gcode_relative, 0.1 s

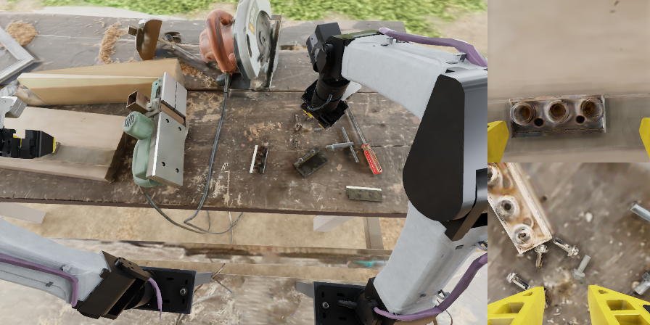R 423 -144 52, 19 -8 -98, -70 -71 -8, 30. L 294 560 76, 44 -7 -90, -6 -100 5, 93. Camera 52 3 556, 42 7 -91, 8 -100 -4

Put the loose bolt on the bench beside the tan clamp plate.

T1 G91 G1 X-1.2 Y-0.5 Z-2.0 A-0.2 B0.1 C-0.1 S31.0
T2 G91 G1 X0.0 Y0.0 Z0.0 A0.0 B0.0 C0.0 S94.4
